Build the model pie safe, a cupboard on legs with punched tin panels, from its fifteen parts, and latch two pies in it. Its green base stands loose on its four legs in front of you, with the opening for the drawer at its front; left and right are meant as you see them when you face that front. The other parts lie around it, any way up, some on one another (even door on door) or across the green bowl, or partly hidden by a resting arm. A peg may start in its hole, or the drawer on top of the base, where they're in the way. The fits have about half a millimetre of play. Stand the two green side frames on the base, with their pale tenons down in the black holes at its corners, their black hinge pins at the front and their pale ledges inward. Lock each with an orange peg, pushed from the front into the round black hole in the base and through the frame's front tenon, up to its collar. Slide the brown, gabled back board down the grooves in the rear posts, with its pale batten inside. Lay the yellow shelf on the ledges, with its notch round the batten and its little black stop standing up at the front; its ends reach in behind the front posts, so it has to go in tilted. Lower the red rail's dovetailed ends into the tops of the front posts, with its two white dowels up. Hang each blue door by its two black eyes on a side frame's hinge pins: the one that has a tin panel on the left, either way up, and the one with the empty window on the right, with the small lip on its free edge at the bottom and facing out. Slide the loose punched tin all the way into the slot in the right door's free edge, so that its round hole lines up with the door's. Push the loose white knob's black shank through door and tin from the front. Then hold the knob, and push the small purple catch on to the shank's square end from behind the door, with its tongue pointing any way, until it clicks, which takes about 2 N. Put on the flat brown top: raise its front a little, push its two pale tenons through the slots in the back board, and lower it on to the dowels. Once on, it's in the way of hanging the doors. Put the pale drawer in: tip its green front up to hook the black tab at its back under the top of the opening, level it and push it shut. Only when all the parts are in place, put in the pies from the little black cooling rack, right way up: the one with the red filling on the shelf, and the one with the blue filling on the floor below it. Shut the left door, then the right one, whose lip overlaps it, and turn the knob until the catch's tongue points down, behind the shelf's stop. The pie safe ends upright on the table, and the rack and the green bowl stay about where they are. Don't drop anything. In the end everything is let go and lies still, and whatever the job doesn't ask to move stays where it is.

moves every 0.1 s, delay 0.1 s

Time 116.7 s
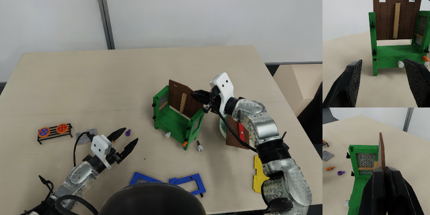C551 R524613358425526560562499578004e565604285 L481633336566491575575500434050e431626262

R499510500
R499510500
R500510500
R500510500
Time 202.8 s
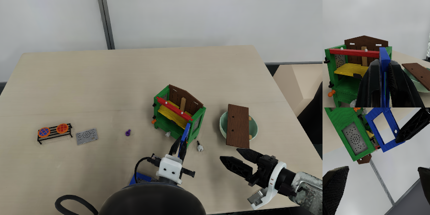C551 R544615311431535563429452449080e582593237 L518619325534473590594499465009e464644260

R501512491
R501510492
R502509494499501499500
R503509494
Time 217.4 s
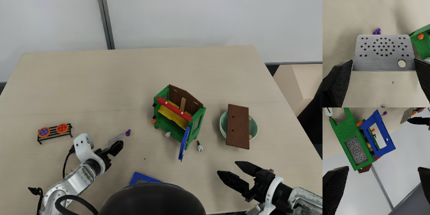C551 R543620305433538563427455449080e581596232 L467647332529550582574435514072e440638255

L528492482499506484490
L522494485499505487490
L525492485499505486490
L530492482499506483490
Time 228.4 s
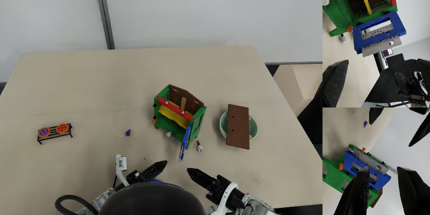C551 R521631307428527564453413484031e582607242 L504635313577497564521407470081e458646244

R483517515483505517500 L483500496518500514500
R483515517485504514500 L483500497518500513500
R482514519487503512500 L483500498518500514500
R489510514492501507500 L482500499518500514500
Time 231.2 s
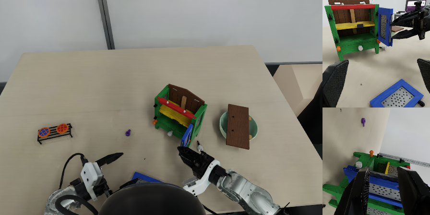C551 R515636323428525564475404509031e576621257 L483634310583500556556499417081e440638239

hold
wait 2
R499501495
R498501491
R493497490
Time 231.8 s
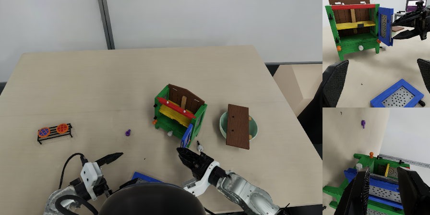C551 R515637322427525564475404509031e576621256 L483634310583500556556499417081e440638239

R489492492
R477484495501502499500
R468478497501503499500
R486489503501508500500
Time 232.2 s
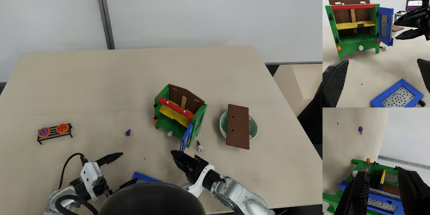C551 R509633319427524564475404509031e575624255 L483634310583500556556499417081e440638239

R509504507501512499500
R516510508500511499500
R512507507501506499500
R512508506501504500500
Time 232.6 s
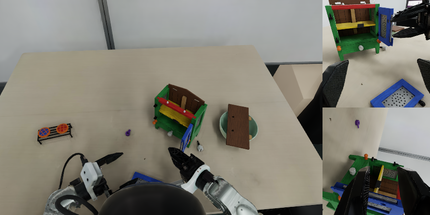C551 R509633321435524572476403511031e572627255 L483634310583500556556499417081e440638239

R513510505501503499500
R511508505
R508505504
R506503505
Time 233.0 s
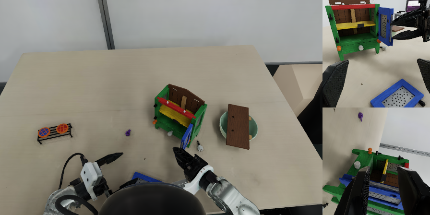C551 R513636322437524574476403511031e573627254 L483634310583500556556499417081e440638239

R506501506
R504501505
R504500506
R504499507
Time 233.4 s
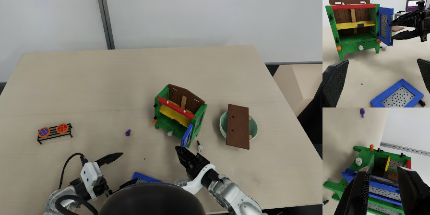C551 R514637324437524574476404511031e573626254 L483634310583500556556499417081e440638239

R504499506
R503500504
R502499502
R502499502
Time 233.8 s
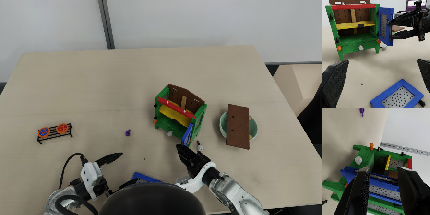C551 R515637325437524574476404511031e573626255 L483634310583500556556499417081e440638239

R502499502
R502499502
R502499502
R502499502
R501499502
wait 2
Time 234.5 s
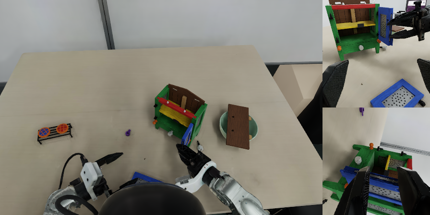C551 R515636326437524574476404511031e573626255 L483634310583500556556499417081e440638239

hold
hold
R497500495
R494501490
R492501485499500502500
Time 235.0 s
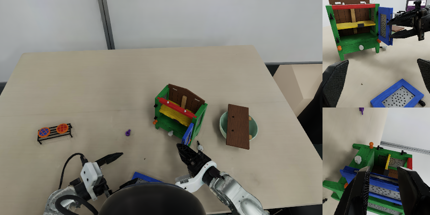C551 R515636325438524575476403511031e573626255 L483634310583500556556499417081e440638239

R490501483497500503500
R490502482495503507500
R490502480493506510500
R493503481492508513500
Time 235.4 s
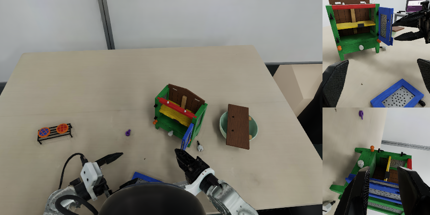C551 R513637321440523576483403517031e572629251 L483634310583500556556499417081e440638239

R495502483491509514500
R498503487490509515505
R500503489490509516505
R502505491490509516500
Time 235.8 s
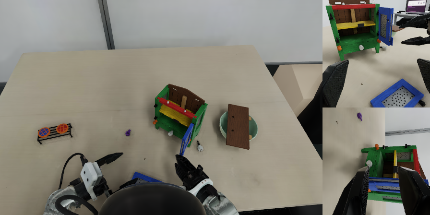C551 R514638317447523582503404528034e567633244 L483634310583500556556499417081e440638239

R503505492490509517500
R505504495490510517500
R506504497490510517500
R506505498489510517500
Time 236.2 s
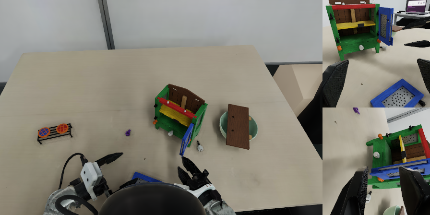C551 R517639316455524586526411538035e563636238 L483634310583500556556499417081e440638239

R507506498489509517500
R508507499489509517505e481508489
R508507500489509517505e480508491
R509507502490510517500
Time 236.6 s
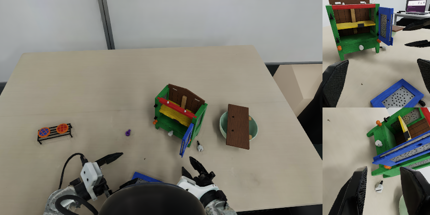C551 R522641317463527589548424543038e558639236 L483634310583500556556499417081e440638239

R510510502489510516500
R509510503489509517500
R509510504489509517500
R509510505489509517500
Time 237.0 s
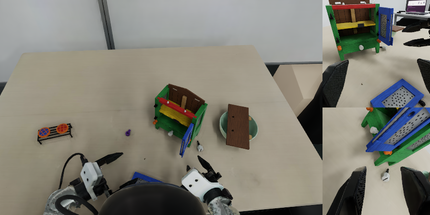C551 R527644319471531590568441543039e551641236 L483634310583500556556499417081e440638239

R509510505489510517500
R509511506489510517500
R509512507489510517500
R509513508489509517500
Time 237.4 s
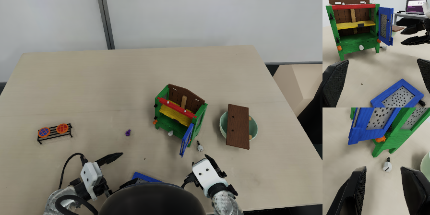C551 R532647323477538590584461538039e546643240 L483634310583500556556499417081e440638239

R509514509489509517500
R508515510489509517500
R507515510490509516500
R502511506493505511500
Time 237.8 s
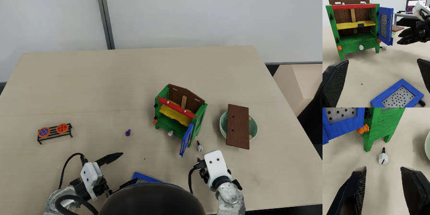C551 R537651327482545588594483528039e543645246 L483634310583500556556499417081e440638239

R499511506495503507500
R496509507497501505500
R494508507498500505500
R494507506499499504500
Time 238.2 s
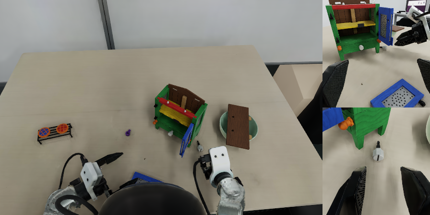C551 R540655330484549585597494522039e541645251 L483634310583500556556499417081e440638239

R493505506500499503500
R493504507500499503500
R493503507500499503500
R493503507
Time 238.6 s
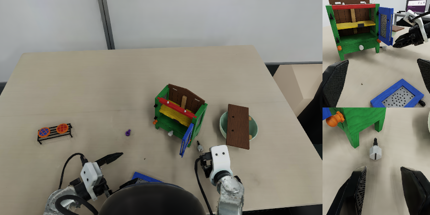C551 R541658331484551585598498520039e540645252 L483634310583500556556499417081e440638239

R492501504
R491499502
R490497502501497501500
R490497502501497501500
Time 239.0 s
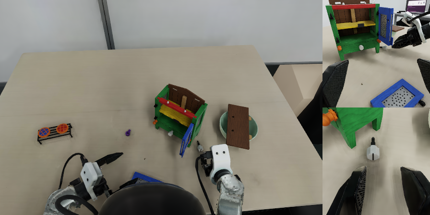C551 R541659332484551584598499519039e540645253 L483634310583500556556499417081e440638239

R490497501501497501500
R490497501501497501500
R492497501
R495498501
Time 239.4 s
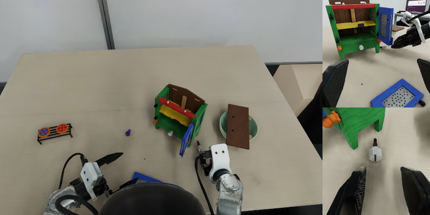C551 R540659333483551584598500519039e539645253 L483634310583500556556499417081e440638239

R497498500
R498498500
hold
hold
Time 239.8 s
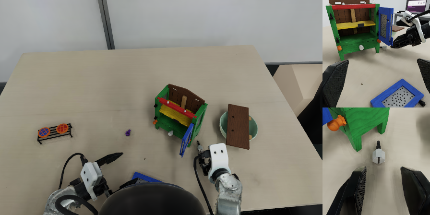C551 R539658333482550584598500521039e539645254 L483634310583500556556499417081e440638239

hold
R498505506
R495508511
R494509513501500500500
R497507508
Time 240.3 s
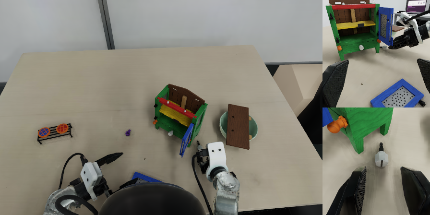C551 R538660335481550584598500521039e538644255 L483634310583500556556499417081e440638239

R499505507
R500503508
R499504509
R499505508
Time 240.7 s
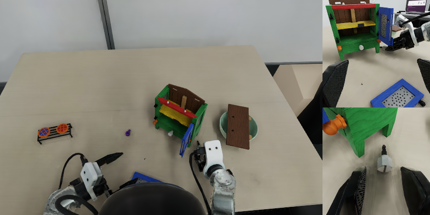C551 R536662338481550585598500522039e538644256 L483634310583500556556499417081e440638239

R500505508
R500504508
R500502506
R501501503500500499461
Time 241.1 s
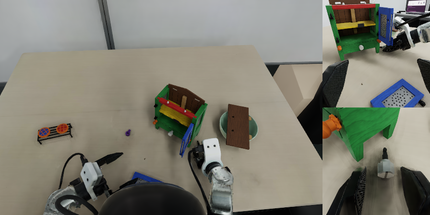C551 R536663340481550584598500522039e537644258 L483634310583500556556499417081e440638239

R501500502500500499461
R501499502500500499476
R501499502500500500484
R502500501500500500484
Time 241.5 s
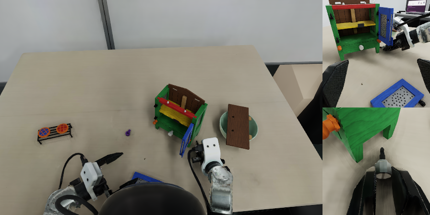C551 R536663340481550584598500522017e537644259 L483634310583500556556499417081e440638239

R501500500500500500484
hold
hold
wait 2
R501489499 L497504507496494503475
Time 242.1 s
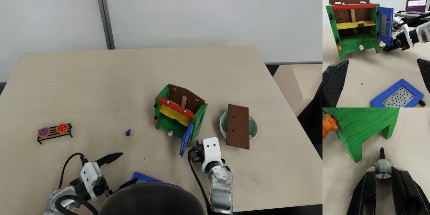C551 R536663341481551584598500522017e538644259 L483634310583500556556499417081e440638239

R503478497500498499490 L495508514492488506475
R502474490501493497490 L492514522489484508473
R499477483501489496490 L491518527488483509485
R497479474502486495490 L489523531488483509486
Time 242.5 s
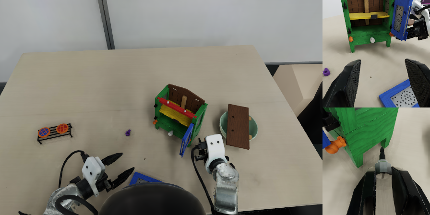C551 R537656339478549584596498527017e541643259 L480636316573511567568496427049e439638241

R496478470502484495490 L488525533488483509492
R496484478502488497490 L491520522491488506495
R495484480502487498490 L491521522491489506500
R495483476502485497490 L490522526491487507500
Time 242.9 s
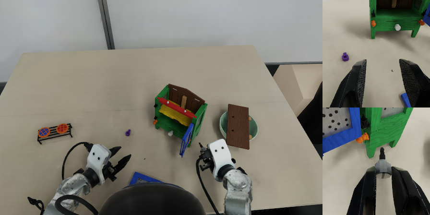C551 R536649330466549580590492543017e549643255 L477643326559525577580495440039e440638248

R498485479502488496490 L492519524492489506500
R497484482502488497490 L492522523491489506500
R497484483502486497490 L491523527490487507500
R500487485502488497490 L492520524492489506500
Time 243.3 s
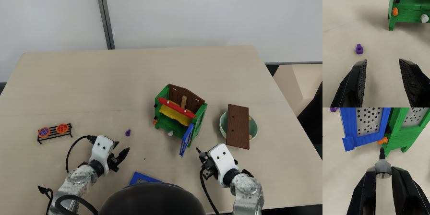C551 R534643323454548574580487558017e554641252 L474649335546537581588496452038e442639255

R498487489502488497490 L493524524492490506500
R498487492502488497490 L494524524493490505500
R499487494502488496490 L496522524493491505500
R501492497502493498490 L496516515496494504500
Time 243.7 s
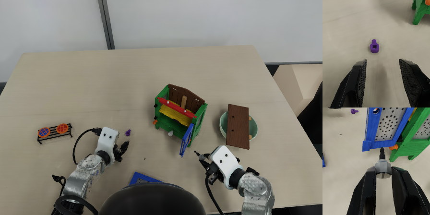C551 R532638319443548567568482571017e559639253 L471656344533547582593497464038e446638263

R500491500502491497490 L498508507498497502500
R499489503502488497490 L501501503
R499490504502489497490 L503497502
R500494505501493498490 L503496502
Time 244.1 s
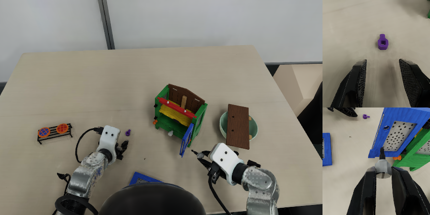C551 R530634319436548559556476580017e563636256 L470660346529550581595498468038e448638266

R500496507500496498490 L503497502
R500497508500497498490 L503496502
R500499507500497499490 L502497502
R500499507500498499490 L501498501
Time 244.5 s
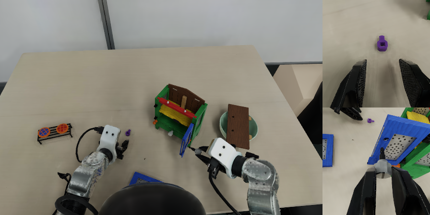C551 R528632321432549555549474583017e564634260 L470660347529550582595498468038e448638266

R500498507500498499490e506492506
R501498506500498499490e507492505
R503499504
R504499503
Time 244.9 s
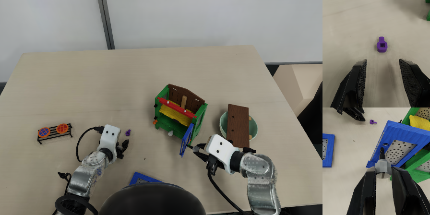C551 R526632322430550551544473586017e565632262 L471659347529550582595498468038e448638266

R505499503
R505499503
R505499503
R505499503
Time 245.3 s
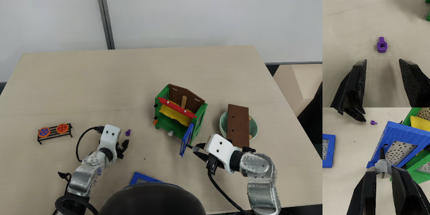C551 R526632322430550551544473586017e565632262 L471659347529550582595498468038e448638266

R504499502
R502499501
hold
hold
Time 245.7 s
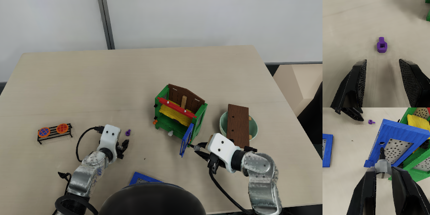C551 R527632323431550552545473585017e565632262 L471659347529550582595498468038e448638267

hold
L502504506
L504507511
L503510513
L502508507
L501507505
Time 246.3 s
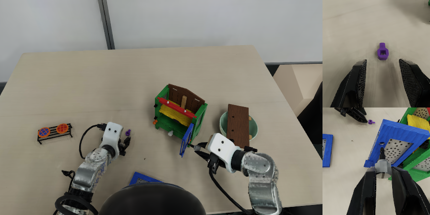C551 R527632323431550552545473585017e565632262 L472661350528549582595499468038e450637269

L502506505
L503506507
L503506507
L502506506
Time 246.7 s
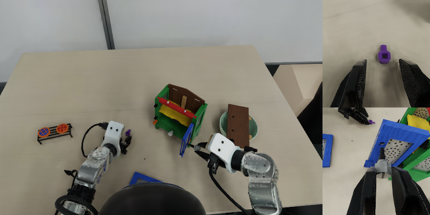C551 R527632323431550552545473585017e565632262 L472662353528549582595499468038e451636271

L502506506
L502504504500501500462
L501502501500501500462
L501501500500501500477
